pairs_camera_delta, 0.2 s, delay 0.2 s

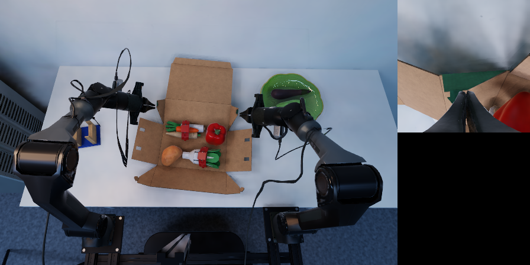R 163 -62 852, -47 -9 88, -6 100 7, 0. L -173 -97 857, 52 1 85, -17 98 9, 0. Camera 863, 2 -36 -93

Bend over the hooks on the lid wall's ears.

R: position x=+0 y=-2 z=-4 rotation rx=+0.7 ry=+0.1 rz=-0.1 | L: position x=+1 y=-2 z=-4 rotation rx=+0.4 ry=+0.4 rz=-1.1
